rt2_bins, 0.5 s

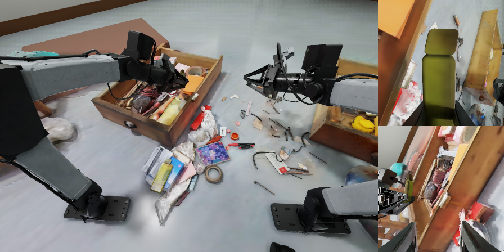R 377 -171 224, 53 80 -29, 28 -48 -83, 40. L 395 60 202, 38 -75 -54, 4 -57 82, 23. Camera -82 -2 555, 61 7 -79, 5 -100 -5

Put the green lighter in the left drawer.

0 91 123 114 36 119 177 150 119 159 109 220 141 95 255
